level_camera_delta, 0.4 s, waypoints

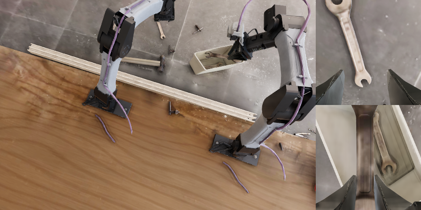R 295 751 369, -69 72 9, 18 5 98, 17. L 28 855 612, 1 87 50, 100 -2 2, 42. Camera 920, 0 98 21, 100 0 0

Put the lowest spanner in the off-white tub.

R495507510503494500483 L490519504499491504499
